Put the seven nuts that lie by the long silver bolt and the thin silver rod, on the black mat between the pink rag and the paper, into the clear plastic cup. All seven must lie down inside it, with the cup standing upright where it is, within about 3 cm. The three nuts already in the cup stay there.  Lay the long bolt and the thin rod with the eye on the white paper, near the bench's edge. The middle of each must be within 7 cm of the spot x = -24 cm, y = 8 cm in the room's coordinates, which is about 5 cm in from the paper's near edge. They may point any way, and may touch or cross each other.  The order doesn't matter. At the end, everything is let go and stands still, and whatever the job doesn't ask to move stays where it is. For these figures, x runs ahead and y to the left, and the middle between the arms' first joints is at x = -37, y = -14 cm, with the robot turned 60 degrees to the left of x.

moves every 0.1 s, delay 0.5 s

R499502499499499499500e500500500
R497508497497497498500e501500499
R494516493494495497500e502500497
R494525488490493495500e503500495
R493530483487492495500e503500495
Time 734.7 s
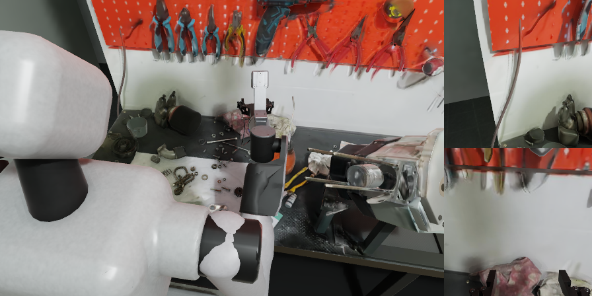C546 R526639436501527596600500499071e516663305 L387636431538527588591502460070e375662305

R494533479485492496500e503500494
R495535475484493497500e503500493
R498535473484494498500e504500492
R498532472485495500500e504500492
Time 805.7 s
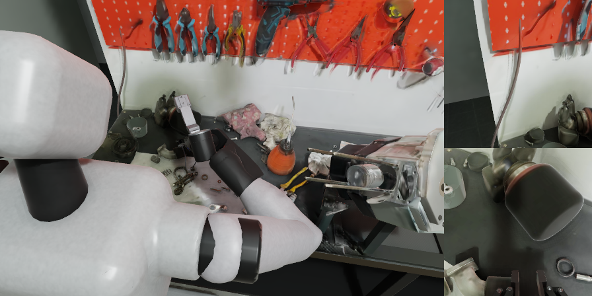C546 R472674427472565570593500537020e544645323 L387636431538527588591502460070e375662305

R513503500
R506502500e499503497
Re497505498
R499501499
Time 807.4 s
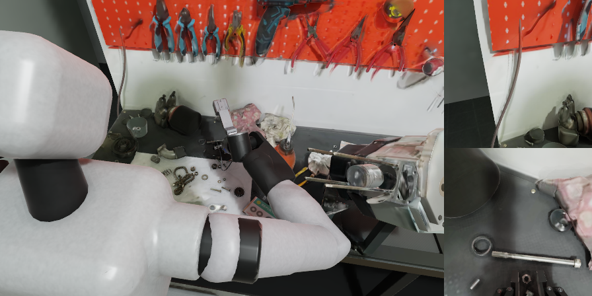C546 R499684433479569569595499530020e553640317 L387636431538527588591502460070e375662305

R499503501
hold
hold
R499500500500500500480
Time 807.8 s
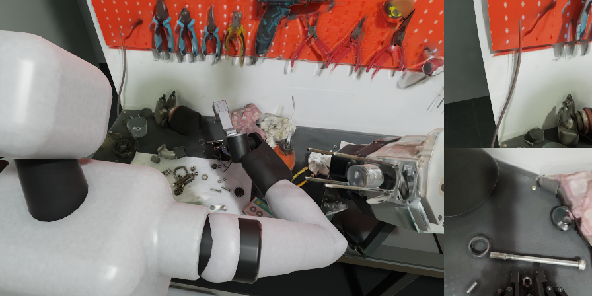C546 R498687434479570569596500529020e552640318 L387636431538527588591502460070e375662305

R499500500500500500480
R499500500500500500490
R500500500500500500491
R500500500500500500491
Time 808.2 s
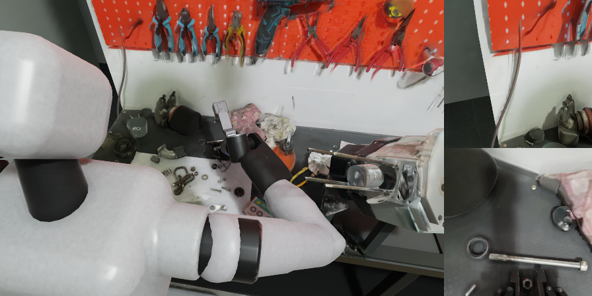C546 R498687435479570569596500529020e551641319 L387636431538527588591502460070e375662305

R500500500500500500491
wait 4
R500491499
R500481498502500500491
R486468496504498501491
R473463492504496501491
R452473491503494501491
R439484492502493501491
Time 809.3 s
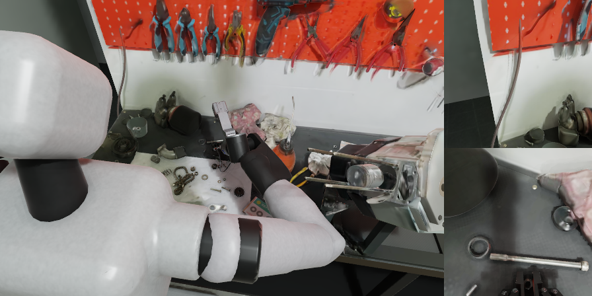C546 R498687434479570568596500529009e551641319 L387636431538527588591502460070e375662305

R430491492501492502491
R431491494501493501491
R433492500501493501491
R432493505501492501491
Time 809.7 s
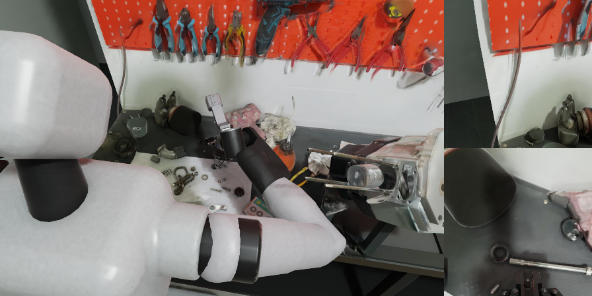C546 R491677432477567570595499532009e550641319 L387636431538527588591502460070e375662305

R436495514501493501491
R436496519501493501491
R442497524501494501491
R447498527501494500491
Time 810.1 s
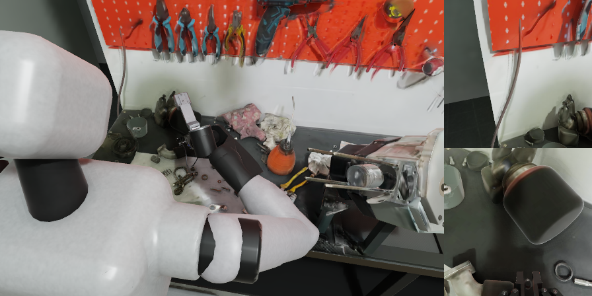C546 R466673429470566569591500540009e539646326 L387636431538527588591502460070e375662305

R463498522501496500491
R476498516501497500491
R490499508
R496499503
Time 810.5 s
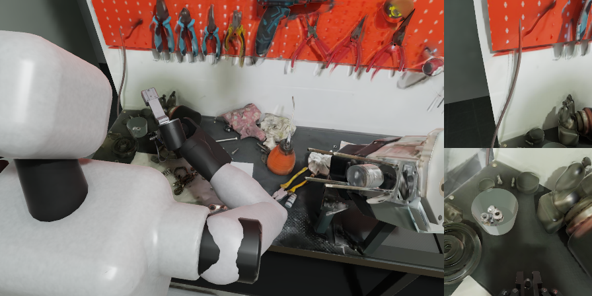C546 R440673434463565566587500549009e524646338 L387636431538527588591502460070e375662305

hold
hold
hold
hold
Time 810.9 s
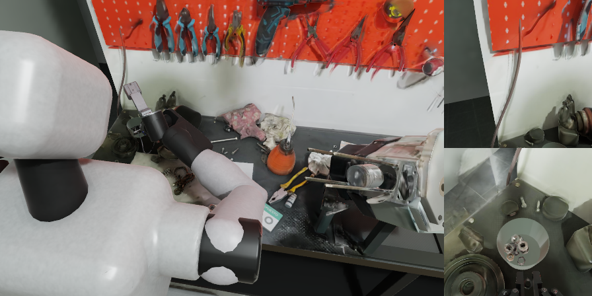C546 R427673441459565564584500554009e514641346 L387636431538527588591502460070e375662305

R496500505
R493500509500498500491
R488504516500496500491
R486508522501496500491
R489514517
R494517510
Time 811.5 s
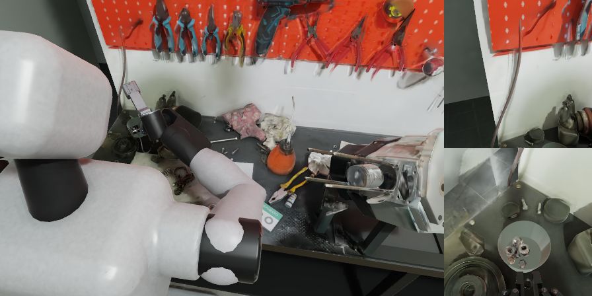C546 R426673442459565564584500554009e513640347 L387636431538527588591502460070e375662305

R497513504
R499506501
R500500500500500500514e502495503
R500500500500500500506e503495503
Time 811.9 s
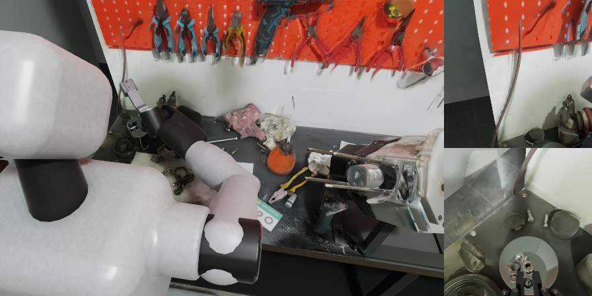C546 R421675448455564563582500558009e509637350 L387636431538527588591502460070e375662305

R503500502
R502500501
R502501500
R502501500
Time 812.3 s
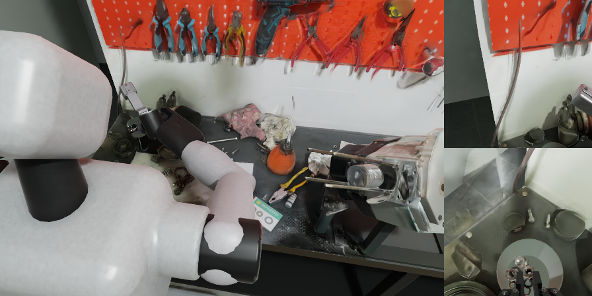C546 R420679449455564562581500558010e507636351 L387636431538527588591502460070e375662305

R502501500
R502501500
R502501500
hold
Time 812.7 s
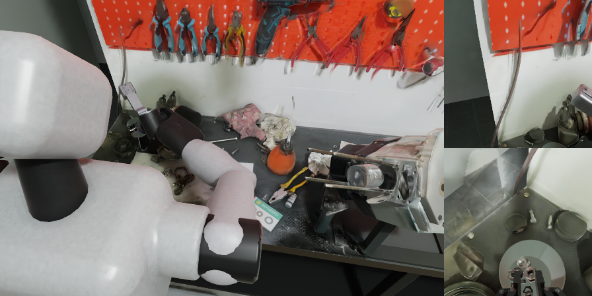C546 R419679450455564563581500558015e507635352 L387636431538527588591502460070e375662305

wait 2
R502493497
R503485495
R512479486500506500500
R520478477500512500500
R525488471500515501500
R530496472500518502500
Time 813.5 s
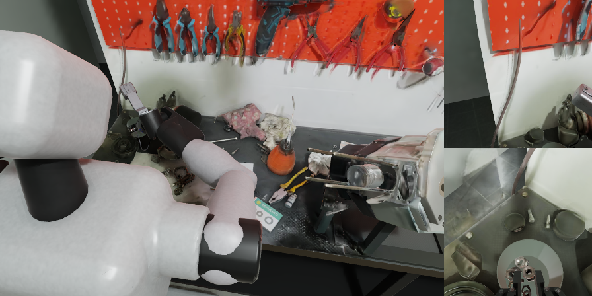C546 R420678449456564563582500558015e508635352 L387636431538527588591502460070e375662305

R533502472499519502508
R533503473499519502508
R535504477499519502506e499520474
R535504479499519502500e497517476
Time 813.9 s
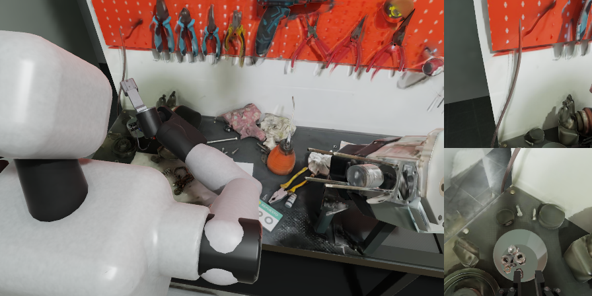C546 R427671444465564568588498548015e511640347 L387636431538527588591502460070e375662305

R539504485499520501500
R540506489499520501500
R541506496500519502500
R543507500501519502500
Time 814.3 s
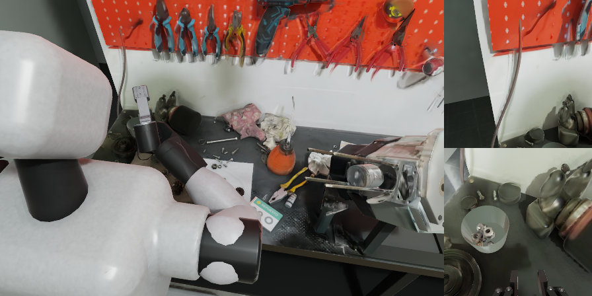C546 R441670434484564575598499522022e511651335 L387636431538527588591502460070e375662305

R548508505501520501500e486508485
R550511508500520501500e482507488
R548514509499520503500
R550512512500521502500
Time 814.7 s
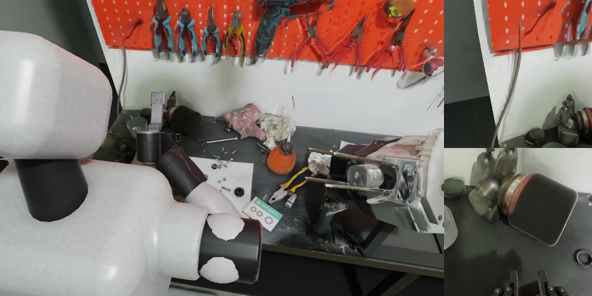C546 R458672429505564576600500493023e509657327 L387636431538527588591502460070e375662305

R547510512500519501500
R543507512501517500500e487497506
R532505509501513500500e487498504
R517506505500508502500
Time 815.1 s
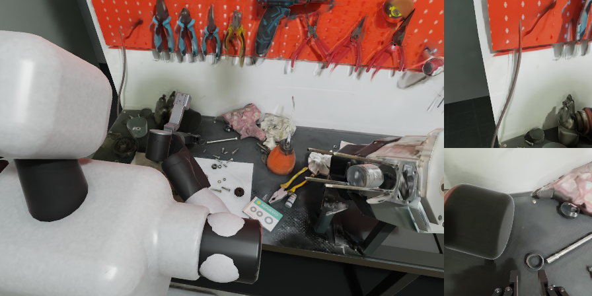C546 R478675432525563573594502466023e506659323 L387636431538527588591502460070e375662305

R508502503500503501500
R503499502
hold
hold
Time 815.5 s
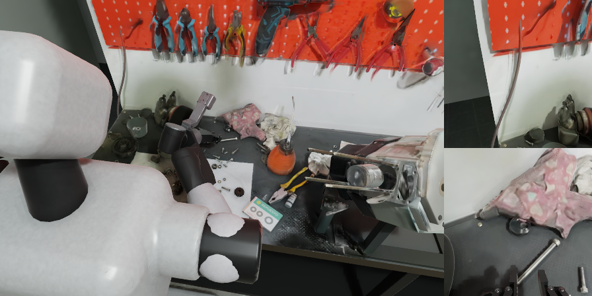C546 R496678436543562565582502443023e503658325 L387636431538527588591502460070e375662305

R503502503499503501500
R505505505499506501500
R507508507499508501500
R507509508499508501500
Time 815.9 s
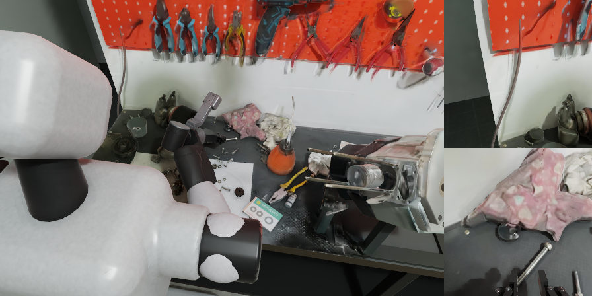C546 R499679437545563563580503439023e502658326 L387636431538527588591502460070e375662305

R506506506499507501500
R503505504499504501500
R500507502499503501500
R501508502
R501507502500502500500
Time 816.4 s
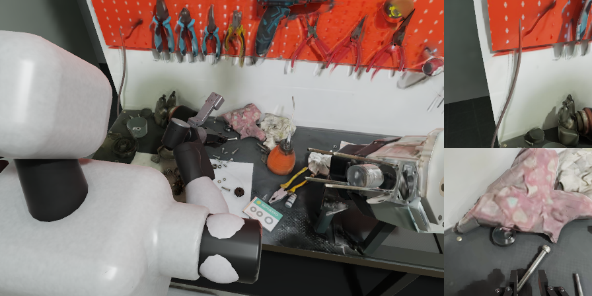C546 R502682439550564558574503433023e499656328 L387636431538527588591502460070e375662305

R501506502
R500505501
R499504501
R499502500
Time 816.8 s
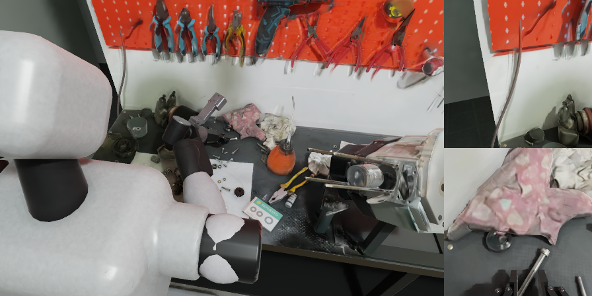C546 R503685440552565554570503429023e497655331 L387636431538527588591502460070e375662305

hold
R499501500500500500477
R499501500500500501477
R499501500500500501487
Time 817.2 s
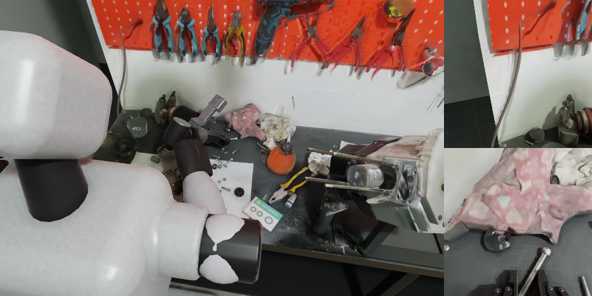C546 R504687441553565554569503428023e497654331 L387636431538527588591502460070e375662305

R499501499499500500494
R499501499499500500494
R499501500500500500494
hold
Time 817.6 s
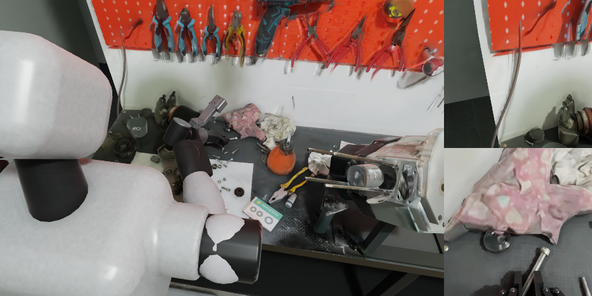C546 R504687441553565554569503427010e497654332 L387636431538527588591502460070e375662305

hold
hold
hold
hold
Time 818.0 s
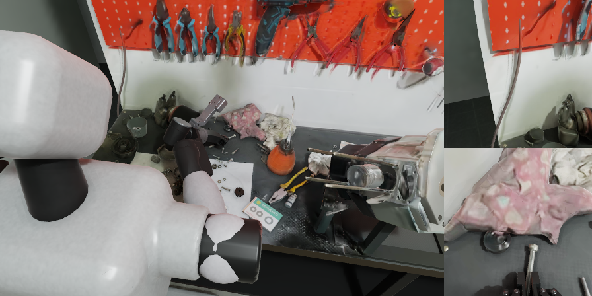C546 R504687441553565554569503427007e497654332 L387636431538527588591502460070e375662305

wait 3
R498495499500497500494
R497489499500494500494
R498477497502489499494
R498469496503485498494
R495476489503482498494
R491484484502481498494
R489494478501480498494
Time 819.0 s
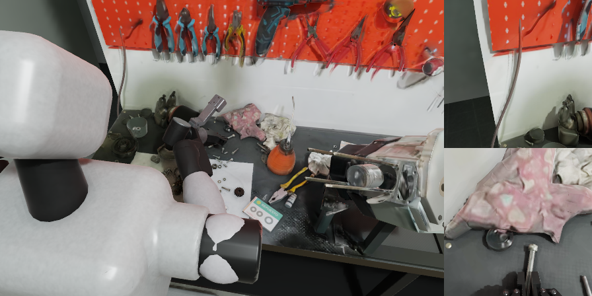C546 R503686441552566555571503430007e497655331 L387636431538527588591502460070e375662305

R487497476502480499494
R488500474502480499494e525508464
R487501475501480499494e525505466
R488501474501481499494
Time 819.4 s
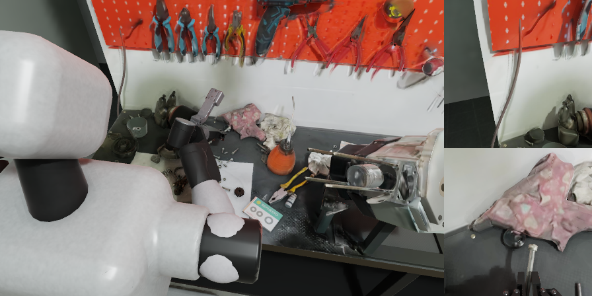C546 R499677439538564567585504448007e505658324 L387636431538527588591502460070e375662305

R489499475501481498494
R488500475501480498494
R488499476501480499494
R488500475501480499494
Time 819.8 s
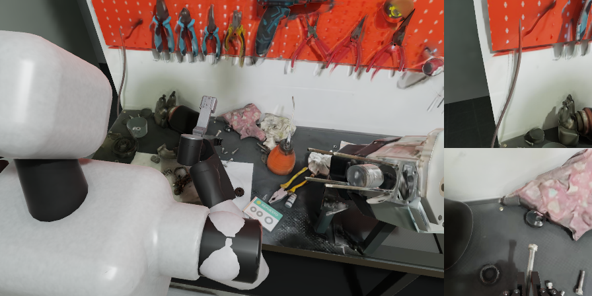C546 R492676430517562577597504476007e517661312 L387636431538527588591502460070e375662305

R488499476502480499494
R488500476502480498494
R489500476501481498494
R488501476500481498494
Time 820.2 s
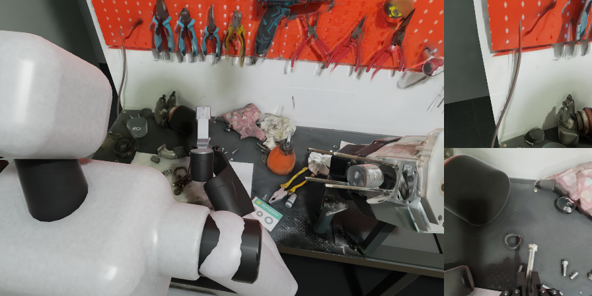C546 R486677420494561579600504504007e531659303 L387636431538527588591502460070e375662305

R488500477500480498494
R488499478500480498494
R488499478501480498494
R487499478501480498494
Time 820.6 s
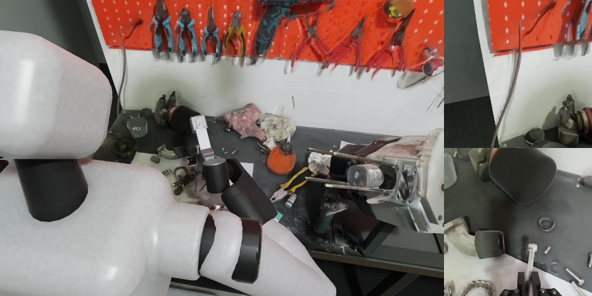C546 R479677410471560575594504533007e546650298 L387636431538527588591502460070e375662305

R487501478500480497494e512485505
R488501479500480497494e508488507
R487500479500480498494
R487500480500481498494
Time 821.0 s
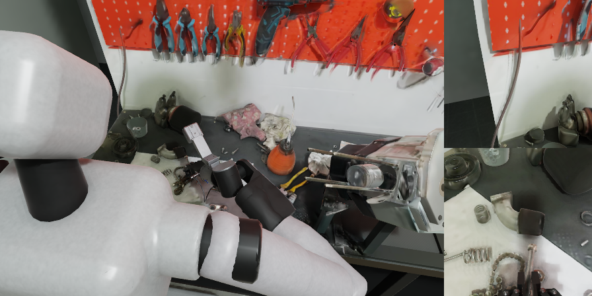C546 R472678400451561563581504559007e557641297 L387636431538527588591502460070e375662305

R487500480500481497494
R487500480501480498494
R486500480501480498494
R488501481500482498494
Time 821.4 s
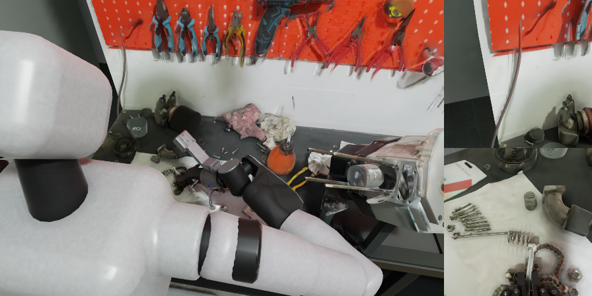C546 R466679390436562545559503580007e561635299 L387636431538527588591502460070e375662305

R486499483501482499494
R490499489501487499494
R493498494501492499494
R497498498501497499494
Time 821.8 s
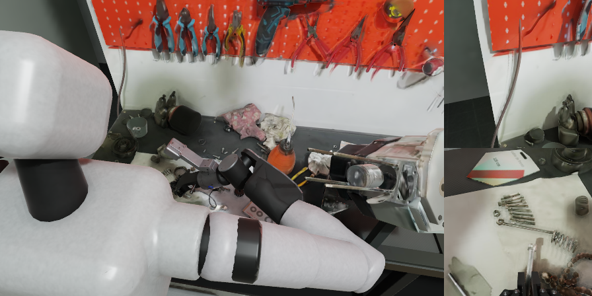C546 R460680380427564524534503594007e563632304 L387636431538527588591502460070e375662305

R498498500
R499498501
R499498501
R499498501
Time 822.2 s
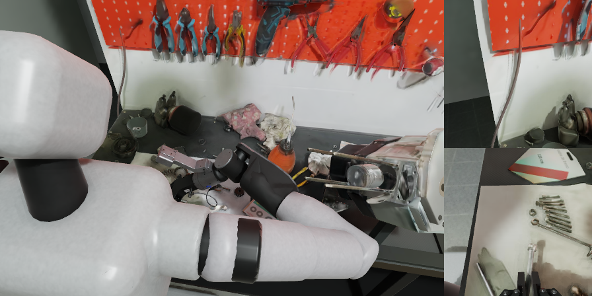C546 R456680373425566508513503599007e562632309 L387636431538527588591502460070e375662305

R499498501
R499498501
hold
hold
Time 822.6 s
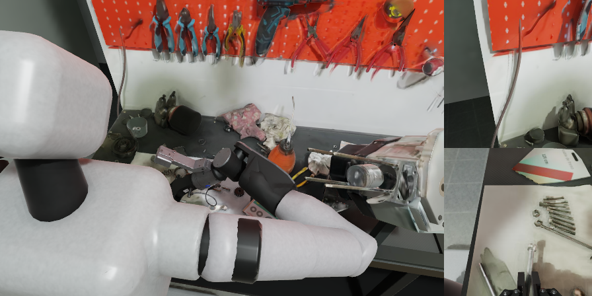C546 R455680373425566507512503599007e561632310 L387636431538527588591502460070e375662305

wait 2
R496503500
R492505501
R486510501
R483514502
R488515500
R494514499
R499510499
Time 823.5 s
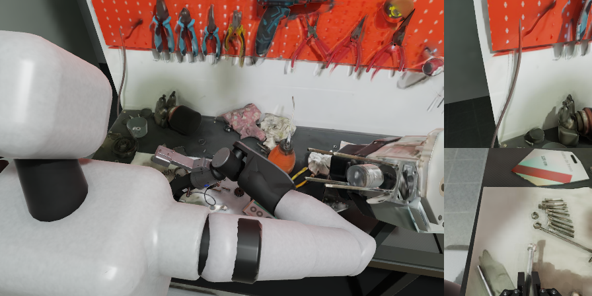C546 R454680373425566508512501599007e561632311 L387636431538527588591502460070e375662305

R500505499
R500502499
R500502499
R500502499500500500514
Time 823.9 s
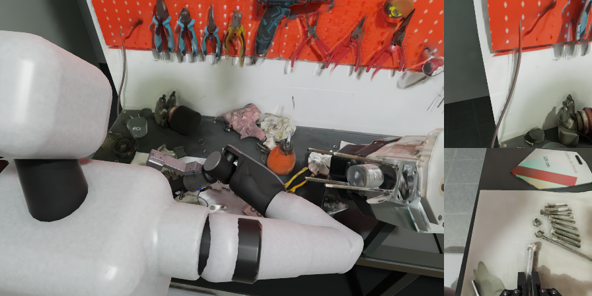C546 R449685374425566508512501599007e558636313 L387636431538527588591502460070e375662305

R500502499500500500509
R500502499500500500507
R500502499
R500501498
R500501498
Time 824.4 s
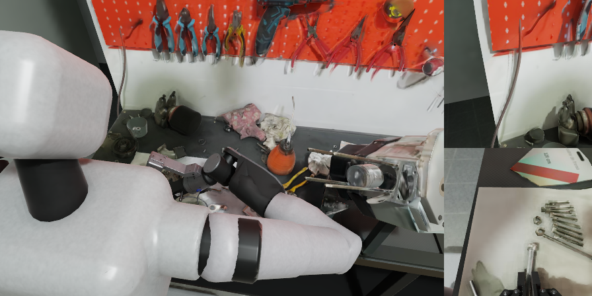C546 R449686374425566508512501599007e557636313 L387636431538527588591502460070e375662305

R501501499
R501502499
R501502499
R501502499
R501502499
R501502499
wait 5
R501493500
R501485500
R510476500501504503500
R519473500502508506500
R521482499501508505500
R516489498501506503500
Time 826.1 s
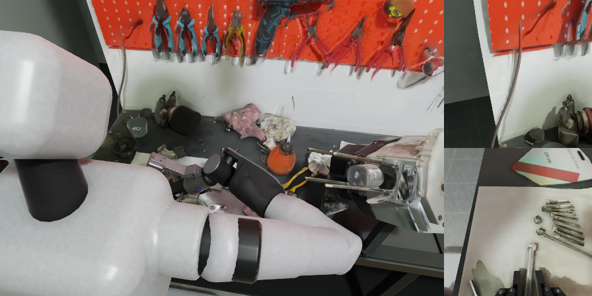C546 R449687373425566508512502599016e558636313 L387636431538527588591502460070e375662305

R508494499501503501500
R502498499
hold
hold
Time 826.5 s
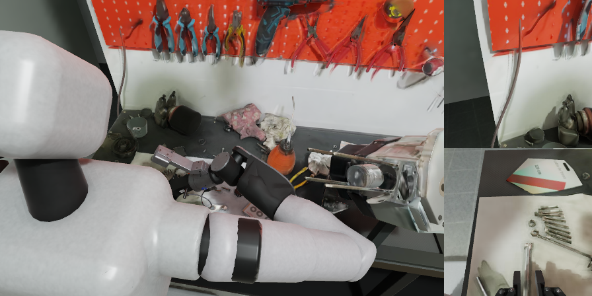C546 R453678373423562513518502598016e561633308 L387636431538527588591502460070e375662305

hold
hold
hold
hold
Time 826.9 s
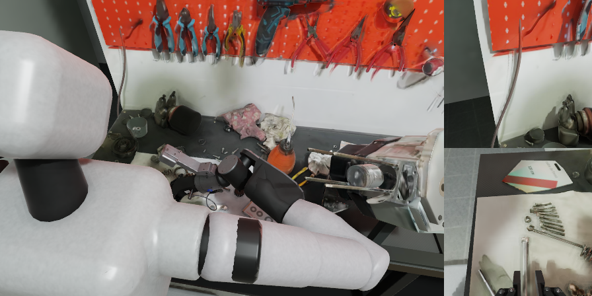C546 R456677373422561516522501598016e564630304 L387636431538527588591502460070e375662305

hold
hold
hold
hold
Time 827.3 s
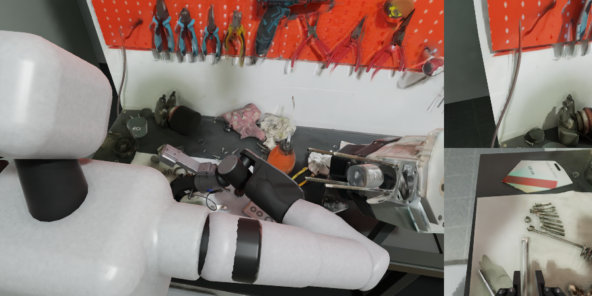C546 R456676373422561517522501598016e564630304 L387636431538527588591502460070e375662305

hold
hold
hold
hold
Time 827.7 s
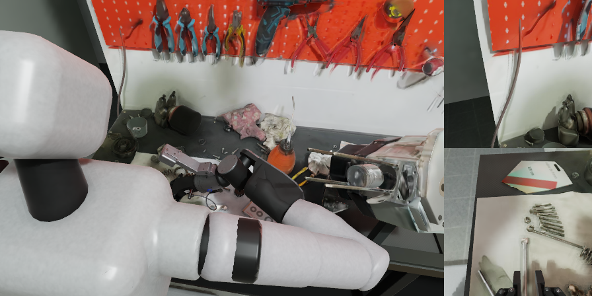C546 R456676373422561517522501598016e564630304 L387636431538527588591502460070e375662305

hold
hold
hold
hold
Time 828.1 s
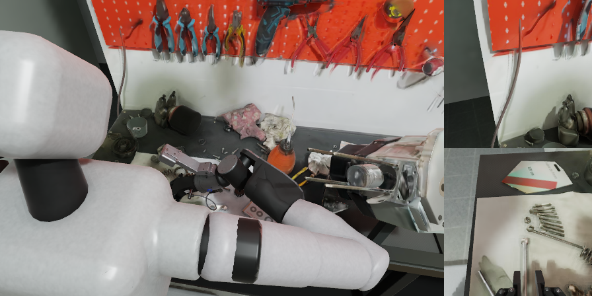C546 R456676373422561517522501598016e564630304 L387636431538527588591502460070e375662305

done
